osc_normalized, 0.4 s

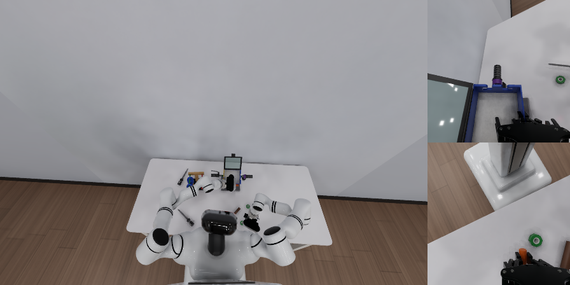R 201 -237 41, -3 1 -100, 50 86 -1, 14. L 418 -127 170, 38 -52 -76, -88 4 -47, 3. Camera -102 11 1281, 63 -1 -78, -1 -100 0

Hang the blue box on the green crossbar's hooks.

[0.000, 0.000, 0.000, 0.000, 0.000, 0.000, 1.00, 0.011, -0.009, -0.033, -0.019, -0.026, -0.015, 1.00]
